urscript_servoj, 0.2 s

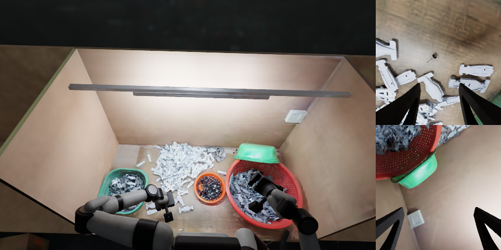R joints 49 67 125 -142 25 -41 -84, 277 -264 418, 77 1 -64, 33 85 41, 89. L joints -65 71 -93 -124 -42 -14 -56, 263 173 80, -1 2 -100, -33 94 2, 49. Camera -91 66 1234, 63 -1 -77, 1 -100 2
servoj([0.8499, 1.1691, 2.1893, -2.4845, 0.4367, -0.7201, -1.4656]) # right
rq_move(3) # right
servoj([-1.1375, 1.2382, -1.6298, -2.1665, -0.7393, -0.2405, -0.9800]) # left
rq_move(117) # left

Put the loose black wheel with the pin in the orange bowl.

servoj([-1.1389, 1.2034, -1.6248, -2.1329, -0.8308, -0.3712, -0.9399]) # left
rq_move(138) # left
